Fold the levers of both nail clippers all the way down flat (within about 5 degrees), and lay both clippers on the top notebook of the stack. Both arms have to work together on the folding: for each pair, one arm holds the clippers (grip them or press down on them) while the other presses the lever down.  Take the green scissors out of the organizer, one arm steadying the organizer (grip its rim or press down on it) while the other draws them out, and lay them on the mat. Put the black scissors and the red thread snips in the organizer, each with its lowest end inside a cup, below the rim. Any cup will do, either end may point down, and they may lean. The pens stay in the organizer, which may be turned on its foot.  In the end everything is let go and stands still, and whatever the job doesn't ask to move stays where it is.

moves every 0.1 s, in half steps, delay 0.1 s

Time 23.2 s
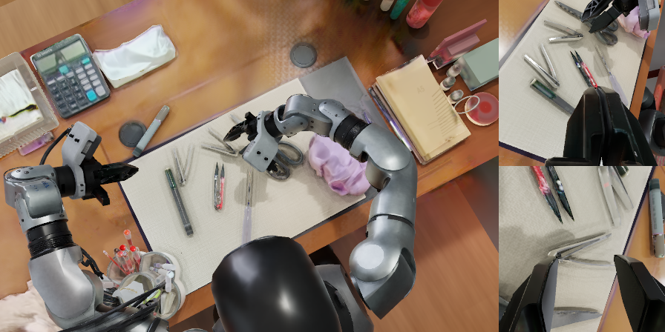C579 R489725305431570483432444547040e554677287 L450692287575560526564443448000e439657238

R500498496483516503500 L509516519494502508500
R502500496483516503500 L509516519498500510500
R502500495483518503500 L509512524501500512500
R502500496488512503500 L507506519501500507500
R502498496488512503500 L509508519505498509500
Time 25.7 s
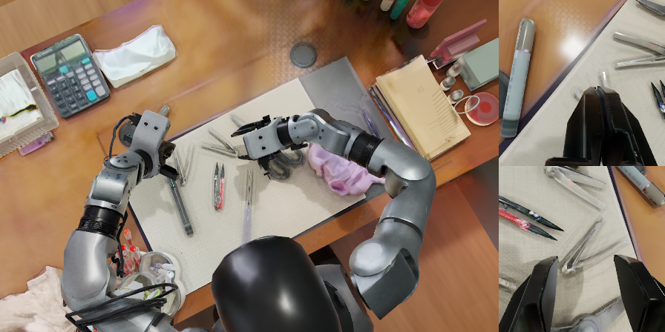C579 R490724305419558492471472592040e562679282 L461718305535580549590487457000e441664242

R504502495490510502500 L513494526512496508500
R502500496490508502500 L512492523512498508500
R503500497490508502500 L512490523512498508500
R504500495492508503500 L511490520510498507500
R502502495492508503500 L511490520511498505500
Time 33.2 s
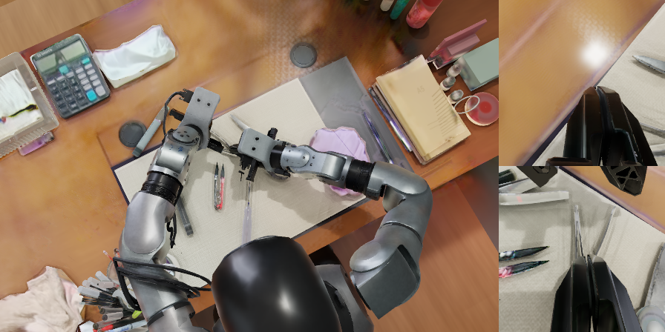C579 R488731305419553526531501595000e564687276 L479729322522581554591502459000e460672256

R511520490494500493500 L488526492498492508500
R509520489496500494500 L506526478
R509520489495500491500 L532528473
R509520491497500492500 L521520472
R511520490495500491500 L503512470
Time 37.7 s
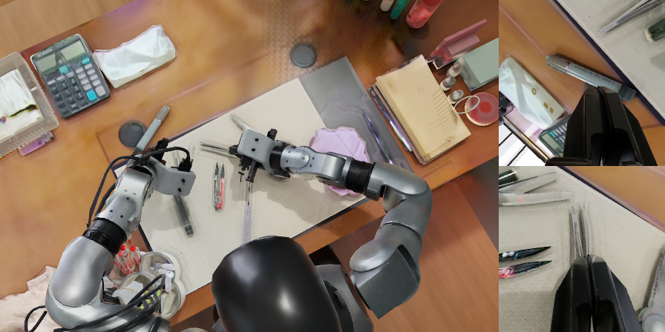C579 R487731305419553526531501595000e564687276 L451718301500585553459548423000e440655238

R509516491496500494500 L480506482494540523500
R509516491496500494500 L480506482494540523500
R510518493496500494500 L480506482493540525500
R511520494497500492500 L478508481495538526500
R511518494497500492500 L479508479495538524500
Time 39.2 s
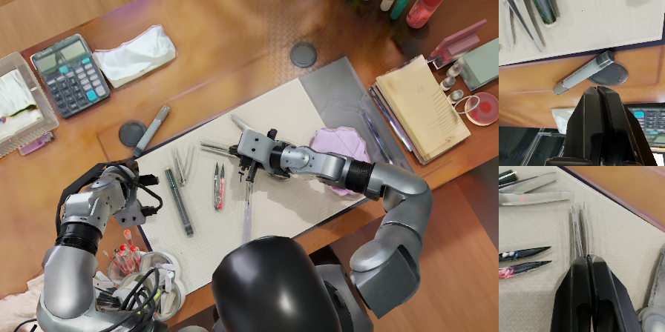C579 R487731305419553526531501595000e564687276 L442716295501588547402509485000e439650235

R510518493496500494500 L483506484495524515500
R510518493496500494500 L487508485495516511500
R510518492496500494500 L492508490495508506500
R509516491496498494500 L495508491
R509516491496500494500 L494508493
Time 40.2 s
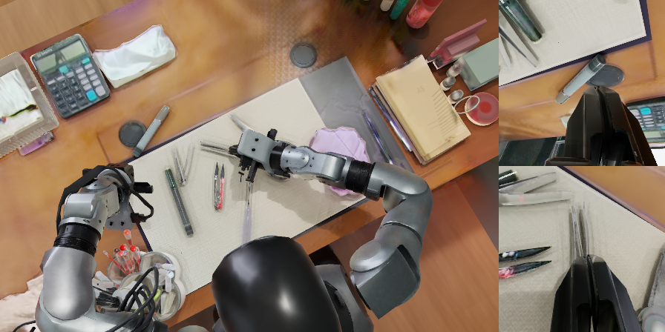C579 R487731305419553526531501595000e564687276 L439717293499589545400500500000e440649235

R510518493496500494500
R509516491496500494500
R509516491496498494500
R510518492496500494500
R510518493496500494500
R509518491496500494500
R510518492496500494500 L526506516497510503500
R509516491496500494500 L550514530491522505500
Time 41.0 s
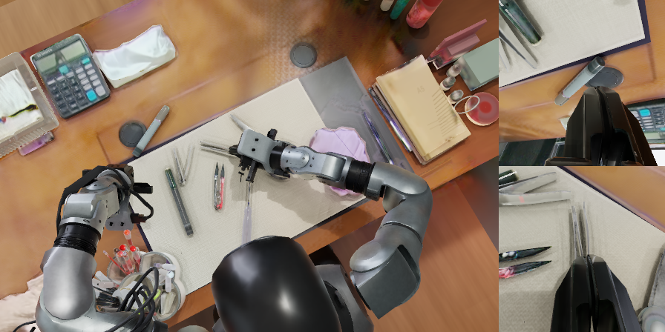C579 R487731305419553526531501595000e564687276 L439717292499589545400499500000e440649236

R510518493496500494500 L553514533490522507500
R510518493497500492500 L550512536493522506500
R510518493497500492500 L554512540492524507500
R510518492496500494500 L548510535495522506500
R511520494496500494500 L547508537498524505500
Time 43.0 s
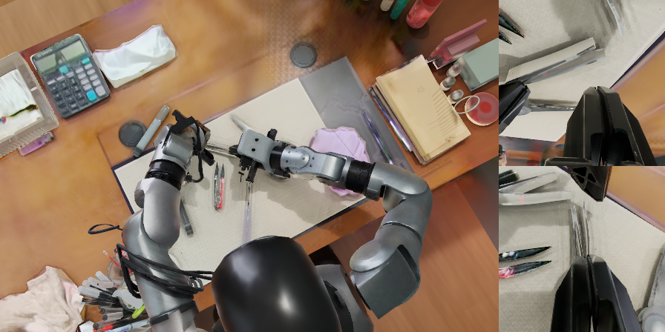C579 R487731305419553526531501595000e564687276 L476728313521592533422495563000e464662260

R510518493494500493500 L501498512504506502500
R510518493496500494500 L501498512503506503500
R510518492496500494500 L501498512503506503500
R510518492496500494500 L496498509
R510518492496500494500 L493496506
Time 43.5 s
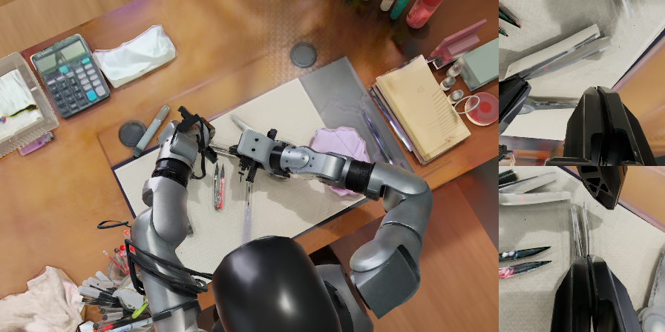C579 R487731305419553526531501595000e564687276 L478729315523591533426495567000e466664260

R510518493496500494500 L491496505
R510518493496500494500 L492496503
R510518492496500494500 L492496503
R509516491496500494500 L492496503
R509516491496500494500 L494496504
R510518493496500494500 L494496504
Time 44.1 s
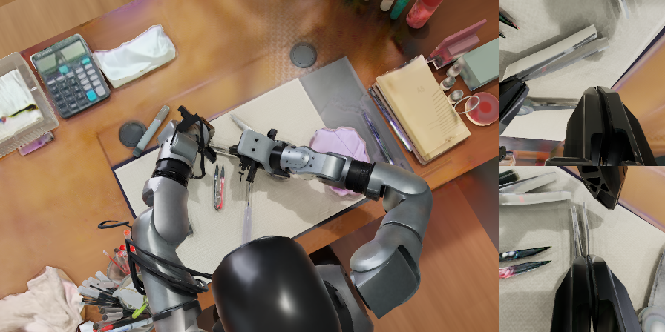C579 R487731305419553526531501595000e564687276 L478729315523591533426494567000e467664260

R511520494496500494500 L496496505
R511518494496500494500
R509516491496500494500
R509516491496498494500
R510518492496500494500
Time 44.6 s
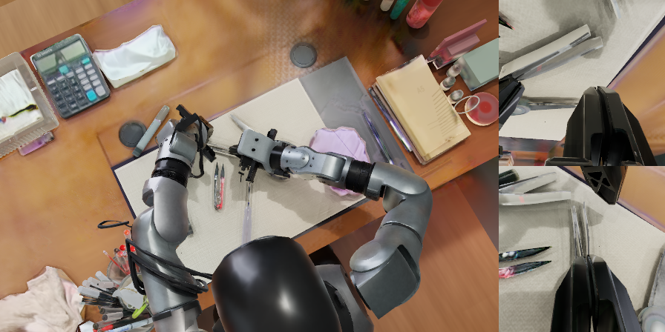C579 R487731305419553526531501595000e564687276 L477729316522591534426493567000e467665260

R510518493496500494500
R510518493496500494500
R510518492496500494500 L501512498
R509516491496500494500 L500522500
R509516491496498494500 L500532500
R510518493496500494500 L498534499
R510518493496500494500 L494522493
R509518491496500494500 L494510484
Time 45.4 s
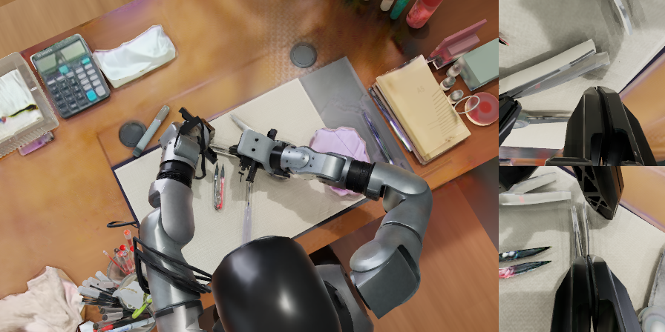C579 R487731305419553526531501595000e564687276 L477733316522591534426493567000e468668260

R509516491496500494500 L497506483
R509518491496500494500 L507504484
R510518492496500494500 L508502486
R511518494497500492500 L506502483
R510518493496500494500 L506504481
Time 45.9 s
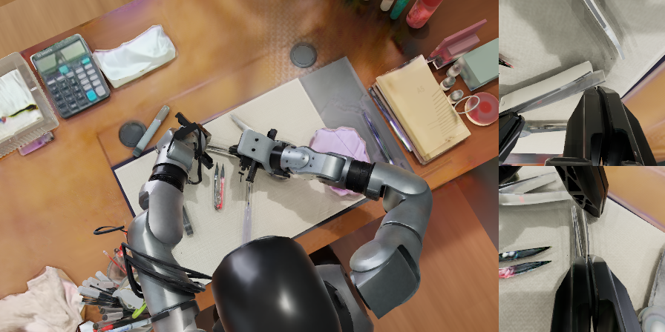C579 R487731305419553526531501595000e564687276 L475734313521591535427491568000e464666259

R511520494495500491500 L506504481
R510518493497500492500 L505506480
R510518492496500494500 L506506481495498496500
R510518493496500494500 L508506486495498496500
R510518493496500494500 L509506489495498496500
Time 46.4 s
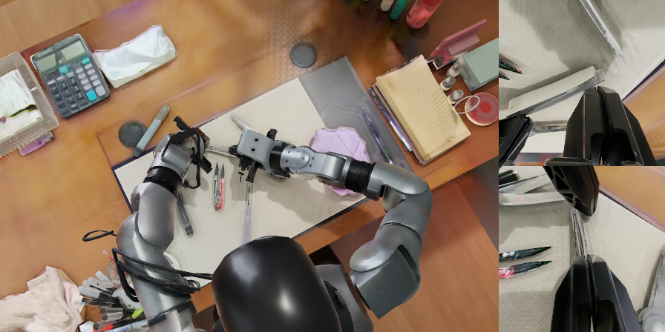C579 R487731305419553526531501595000e564687276 L475733311521591536427490568000e461664258

R510518493496500494500 L509506491496500494500
R509516491496500494500 L509506491
R509516491496500494500 L509506491
R510516492496500494500 L507508490
R511518494496500494500 L506506492
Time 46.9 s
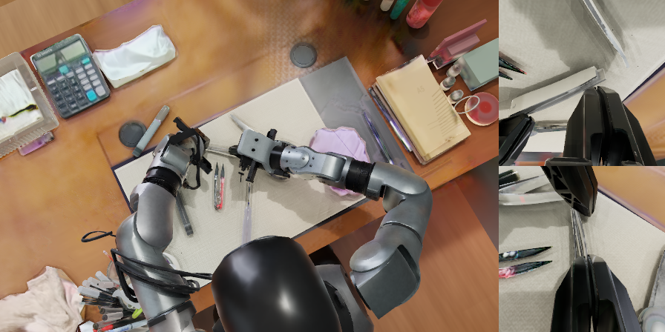C579 R487731305419553526531501595000e564687276 L475733311521591535427491567000e461664258

R511520494497500492500 L504506495
R511518494497500492500 L502504496
R510518493496500494500 L502504496
R510518493496500494500 L502504495
R511518494496500494500 L502504496
R509516491496500494500 L502504496
R509516491496500494500 L501504498
R510516493496500494500
R511518494496500494500
R511518494497500492500 L499502497
R510518493496500494500
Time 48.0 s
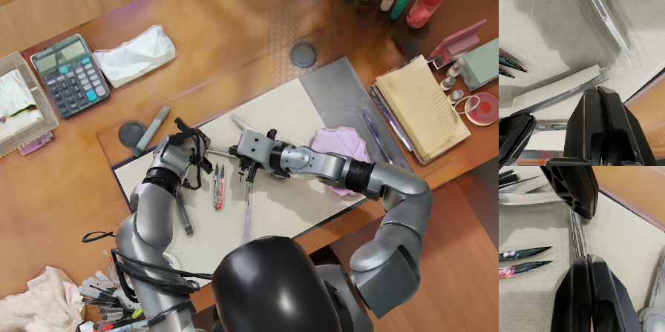C579 R487731305419553526531501595000e564687276 L476734311523591535426492567000e461664258

R510518493496500494500
R511518494496500494500 L496482500500498500500
R508516493496500494500 L492462503498496499500
R510516493496500494500 L478448494496490494500
R510516493496500494500 L467440491499486488500
R510516493496500494500 L452442480500480485500
R511516496497502492500 L452450469499478482500
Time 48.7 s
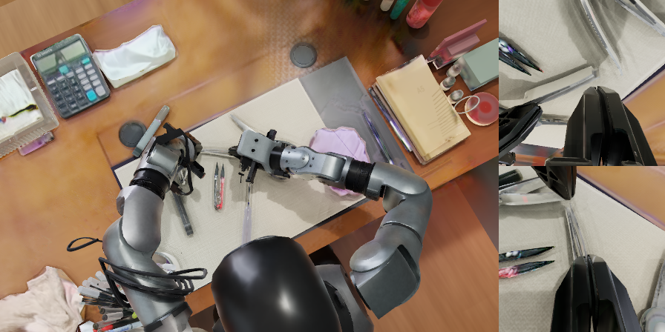C579 R487731304419553525530501595000e564687276 L471729305524593529422501562000e457659256

R511516496497502492500 L469464481501486487500
R511518496497500492500 L473470483501482487500
R511518496496500494500 L464470482501476489500
R511516496496500494500 L455472479501466489500
R511516496498500495500 L461476484501464494500
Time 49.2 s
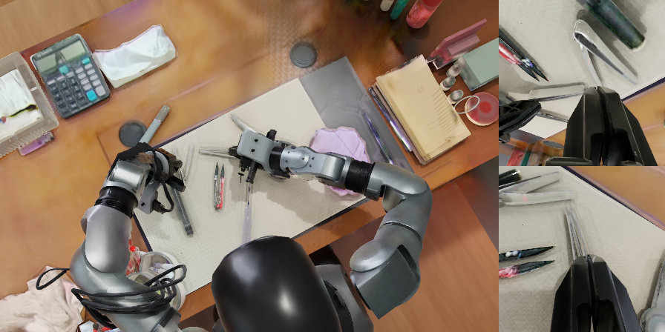C579 R487731304419553525530501595000e564687276 L463725297529592527414513549000e448655249

R511516496498502495500 L467482491500462496500
R511516496498502495500 L468482494501460498500
R509516495496500494500 L472480498501464498500
R510516493496500494500 L476480500503468497500
R510516493496500494500 L480480506504474500500e486500478
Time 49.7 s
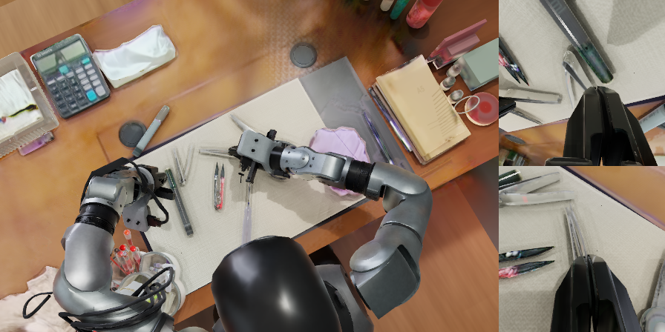C579 R487731304419553525530501595000e564687276 L455725289525593528404519521000e443654243

R511516496497502492500 L485480513508482502500
R511516496497502492500 L489482515508486502500
R511518496497500492500 L488480517508486502500
R511518496496500494500 L485482513506486501500
R511516496496500494500 L485482513506486501500
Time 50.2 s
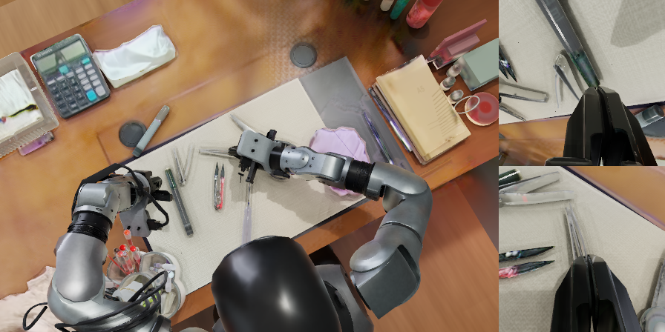C579 R487731304419553525530501595000e564687276 L452725287522593528402520508000e441654240

R511516496496500494500 L483484512506486501500
R511516496498500495500 L483484512506484501500
R511516496498500495500 L487484514508488502500
R509516495498502495500 L490484517510492502500
R511516496497502492500 L494484519510496502500
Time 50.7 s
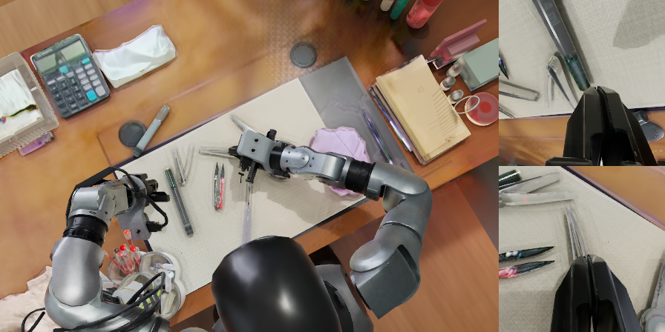C579 R487731304419553525530501595000e564687276 L450725286520594528402521500000e440654238

R510516493497500492500 L493482521510498502500
R511518494497500492500 L493482521510498502500
R511518494496500494500 L493482521510498502500
R511518496496502494500 L494484519509498504500
R511516496496502494500 L494490513505498502500
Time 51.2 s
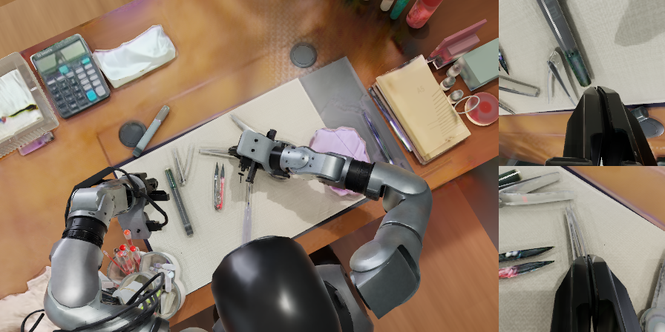C579 R487731304419553525530501595000e564687276 L450724287520593531402521500000e440654238

R511516496496500494500 L497494507
R510516493496500494500
R511516496496500494500
R511516496498502495500
R511516496498502495500
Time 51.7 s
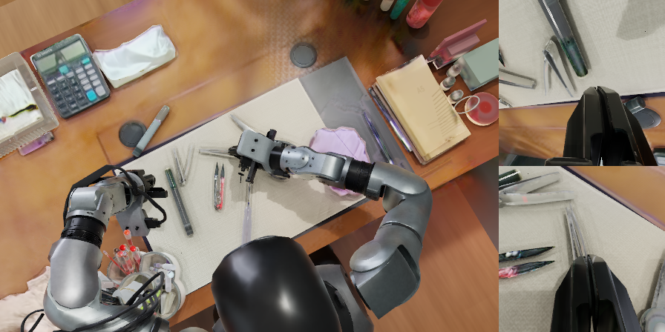C579 R487731304419553525530501595000e564687276 L449723288519593532402520499000e440654238

R511516496499502493500
R510516493496500494500
R511518494496500494500
R508506497
R503494499499500497500
R502484501501500498500
R498478504501500503500
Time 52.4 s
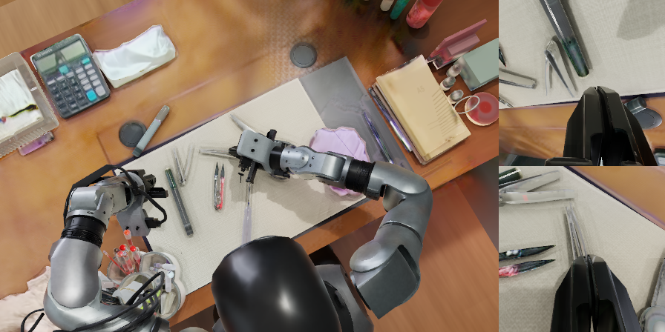C579 R487731304420554524530501595000e563687277 L450723288519593532402520499000e440654238

R483480503500494496514
R470482504499488488512
R460484501498482486521
R457486498496480485513
R470488499497488492507
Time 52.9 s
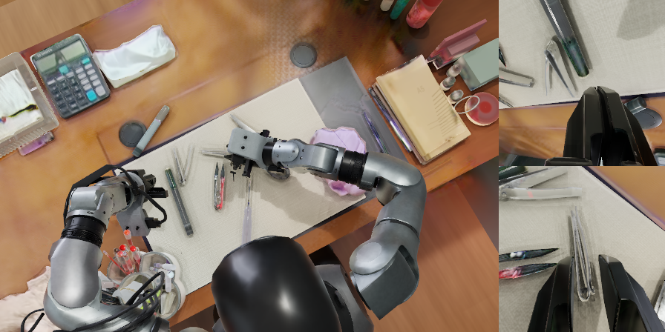C579 R485731304425564517523500597020e560685280 L450723288519593532402520499000e440654238

R481498502
R488508503501498507500
R482498505505498509500
R481498507505498509500
R484502506505498509500
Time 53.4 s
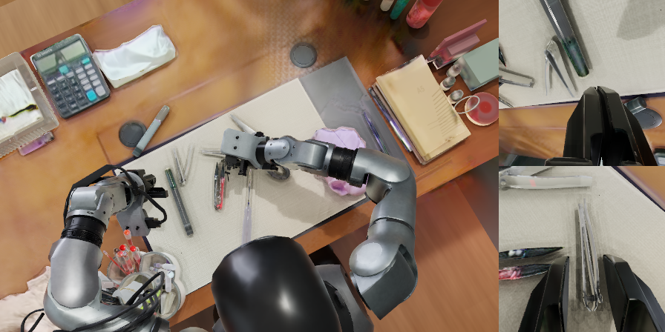C579 R484735303428568513519502598023e556685282 L450723288519593532402520499000e440654238

R486504507504498506500
R492504503503498503477
R496502500502500501477
R494500493499498502489
R494500493499498502490
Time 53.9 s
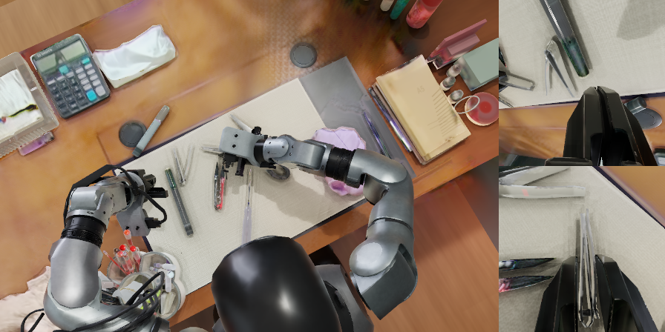C579 R482735305425564515520500598011e555686281 L450723288519593532402520499000e440654238

R494500493499498502490
R500490496
R503478499
R505466502
R504458511
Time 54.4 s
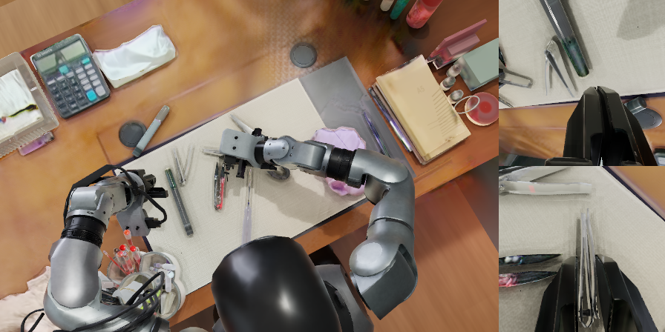C579 R483735303426566513518501598011e556685281 L450723288519593532402520499000e440654238

R499448517502502505490
R492438518505500509490
R489434519507500510490
R487446518507500510490
R485458518506502511490
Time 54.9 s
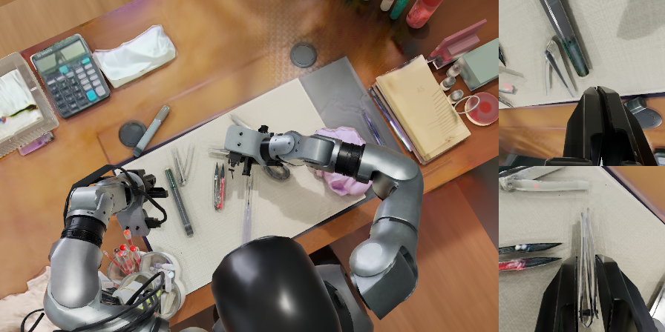C579 R486731303428569511518503598011e558682283 L450723288519593532402520499000e440654238

R484466517506502511490
R484466517508502512490
R484468517507502510490
R484468517507500510490
R490476513505500509490
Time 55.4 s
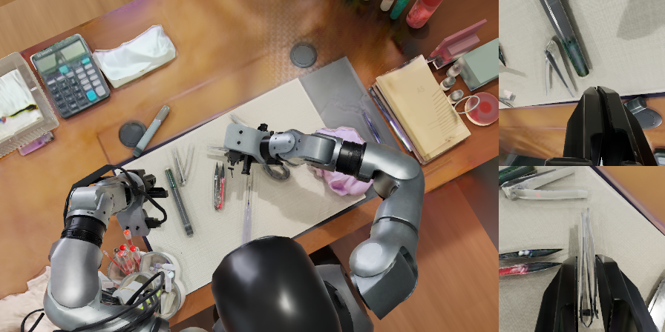C579 R485728304427567512518502598011e559681283 L450723288519593532402520499000e440654238

R494484508504500506490
R497492507
R499498502
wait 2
R499498506502504501490e500500500
R500492520503510503490e501502498
R503482541506522507490e502506496
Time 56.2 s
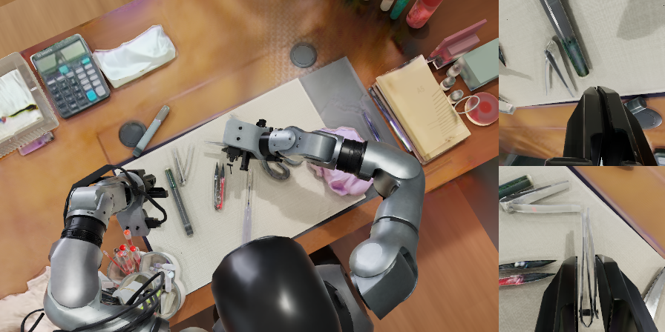C579 R484725306425565514519500598011e559681283 L450723288519593532402520499000e440654238

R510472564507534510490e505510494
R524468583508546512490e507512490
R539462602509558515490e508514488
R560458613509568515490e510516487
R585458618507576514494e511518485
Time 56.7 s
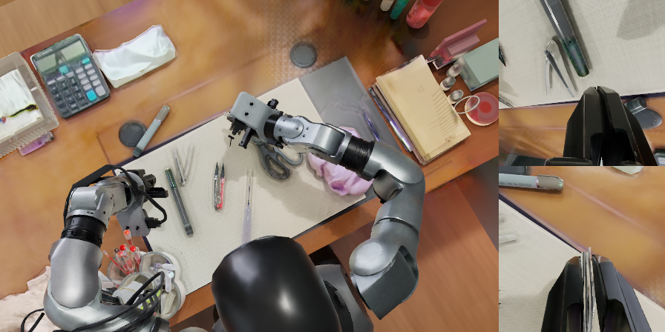C579 R489718323429557542548496587003e560683282 L450723288519593532402520499000e440654238

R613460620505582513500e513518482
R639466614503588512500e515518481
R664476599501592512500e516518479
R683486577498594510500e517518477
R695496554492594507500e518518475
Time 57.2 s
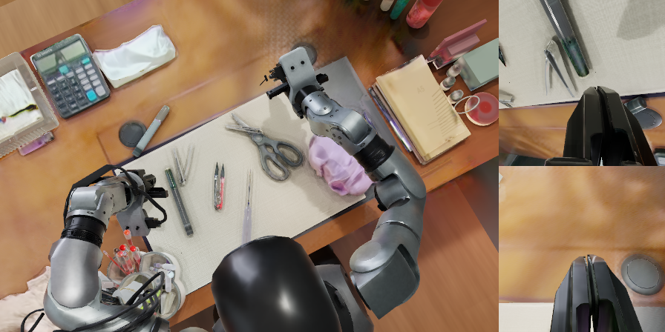C579 R516712347465550579591500541000e563687278 L450723288519593532402520499000e440654238

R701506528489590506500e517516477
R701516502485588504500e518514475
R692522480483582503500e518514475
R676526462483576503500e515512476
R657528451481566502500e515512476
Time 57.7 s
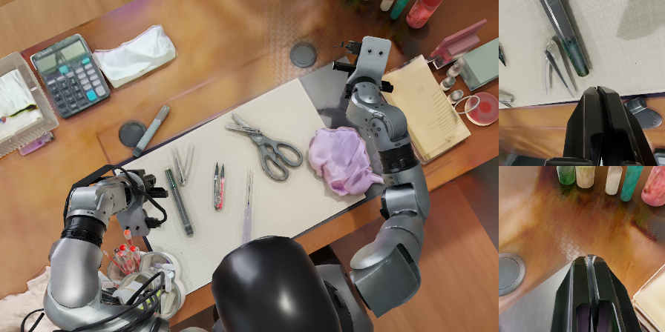C579 R555713351514555582598504481000e566690273 L450723288519593532402520499000e440654238

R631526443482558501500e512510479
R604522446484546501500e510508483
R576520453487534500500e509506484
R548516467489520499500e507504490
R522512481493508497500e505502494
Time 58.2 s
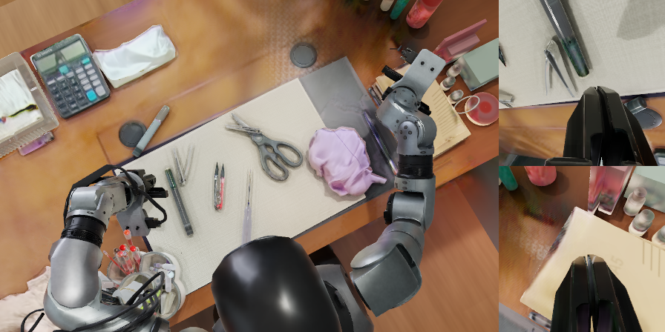C579 R583717340545564562580501440000e568692269 L450723288519593532402520499000e440654238

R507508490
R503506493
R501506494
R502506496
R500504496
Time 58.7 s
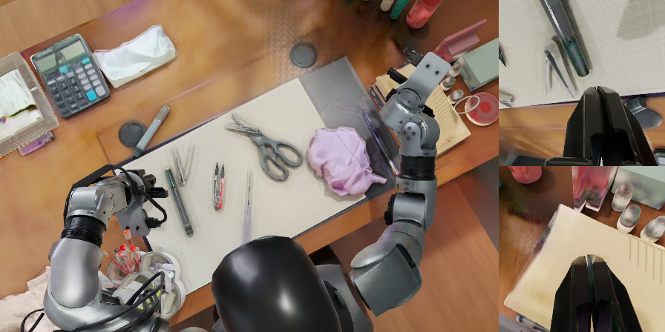C579 R585718339547565559578500438000e568692268 L450723288519593532402520499000e440654238

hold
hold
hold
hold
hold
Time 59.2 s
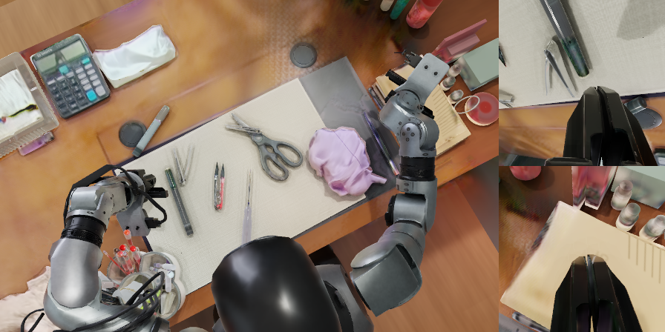C579 R585718338547565559579499439000e569692268 L450723288519593532402520499000e440654238

R498498504502498501500e500500500
R489498510504494502500e499498502
R476494520506486501500e498498505
R460492530509478500500e497496507
R442486540512470499500e493496510
R427482548514462498500e492494514
R411482550516454499500e491494516
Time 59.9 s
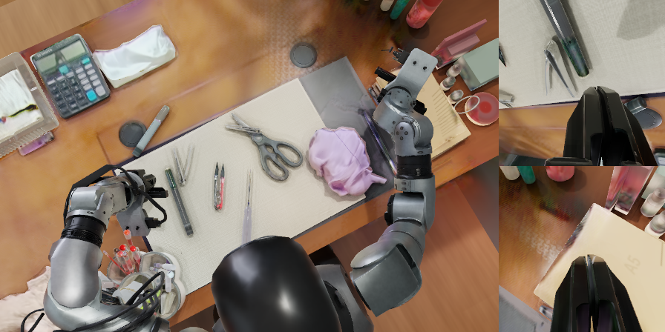C579 R577718343537563569587502451000e568691269 L450723288519593532402520499000e440654238

R399482548517448497500e491494516
R386482543517442497500e488494517
R373478537515436496500e487492518
R363480525515432496500e487490518
R358484512513428495500e487490518
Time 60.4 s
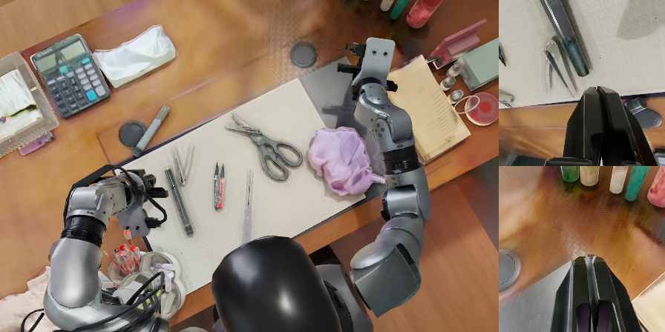C579 R553714352504554584600505492000e566690272 L450723288519593532402520499000e440654238

R354492497511426494500e487490518
R354494482508424493500e487490518
R358500468506424492500e487488518
R368506453502424490500e485490518
R378512440500424491500e486490516
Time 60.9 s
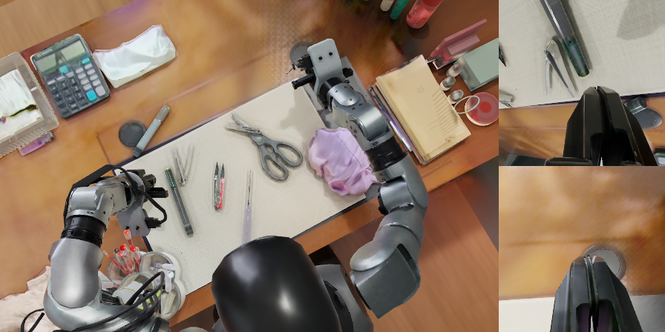C579 R523714349460551576588500547000e564688276 L450723288519593532402520499000e440654238

R393516431497426488500e487490514
R407518425497428488500e489490515
R424522421495432487500e490490513
R439524422493438486500e491490511
R453522426493444486500e490490513
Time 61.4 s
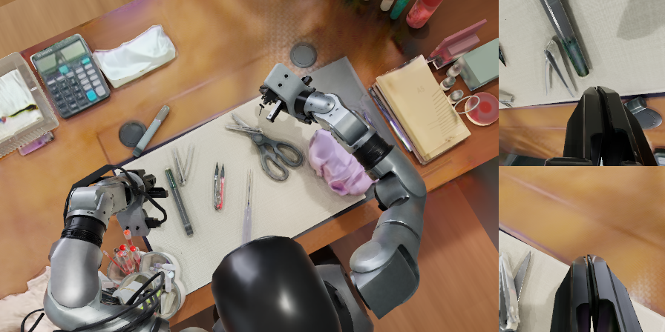C579 R503719334433558546555498583000e562686278 L450723288519593532402520499000e440654238

R465520433493452486500e491492511
R476516443492458488500e491494509
R483512455493466490500e492494507
R488506468496476494500e493496506
R492502483499486497500e496496505
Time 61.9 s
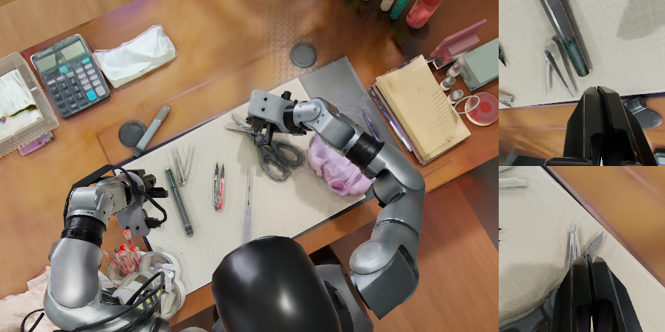C579 R496725318428568514520502598000e561684280 L450723288519593532402520499000e440654238

R493494497503494499500e497498503
R494488504
R492488507
R494488508
R493488510
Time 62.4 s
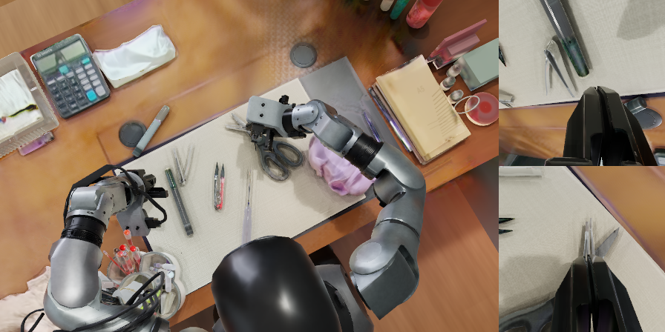C579 R496726316429570510515502599000e561684280 L450723288519593532402520499000e440654238

R493488510
R494490508
R496494505
R497496501
hold
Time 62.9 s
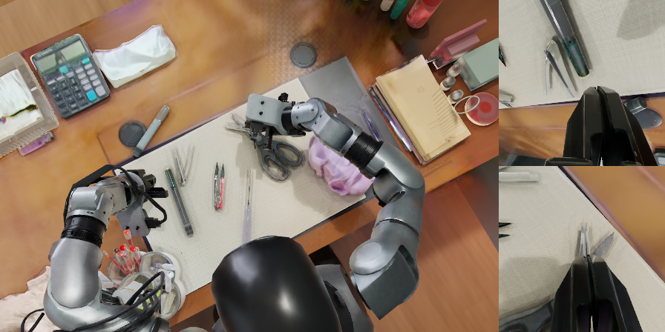C579 R496725317428569511516501599000e560684281 L450723288519593532402520499000e440654238

hold
hold
R501508498499502502514
R502516496499506502513
R504522495500508500523
R506524496498510499514
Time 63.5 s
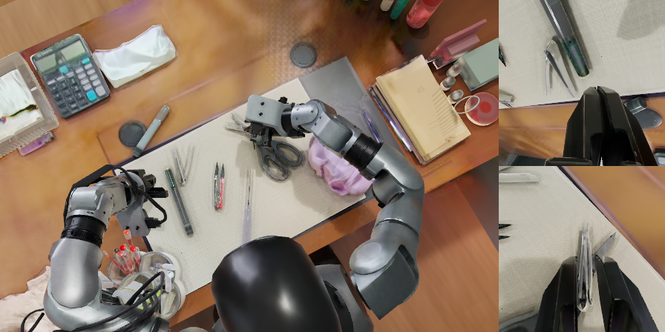C579 R496725317428568511517501599012e560685280 L450723288519593532402520499000e440654238

R504524495498506499508
R503528497
R504532500
R505536498
R506528496
